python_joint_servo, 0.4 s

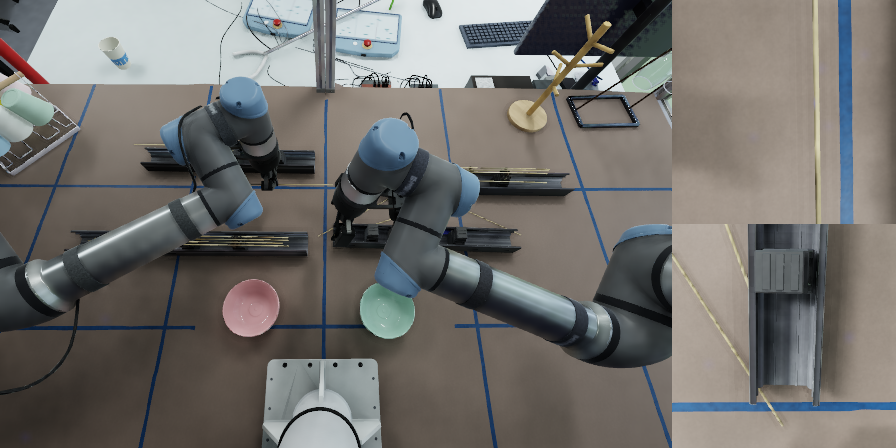R joints 33 -49 98 -86 116 162, 426 -32 155, 0 24 -97, -100 1 1, 88. L joints -42 -138 -76 -95 -118 -148, 570 133 83, 1 0 -100, 100 -1 1, 2. Camera 164 -16 808, 37 -2 -93, -1 -100 2
right.servo_j([0.574, -0.853, 1.719, -1.501, 2.032, 2.823])
right.gripper.move(0.088)
left.servo_j([-0.735, -2.403, -1.330, -1.654, -2.061, -2.585])
left.gripper.move(0.002)

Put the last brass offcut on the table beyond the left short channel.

right.gripper.move(0.087)
left.servo_j([-0.854, -2.478, -1.143, -1.711, -2.133, -2.475])
left.gripper.move(0.000)
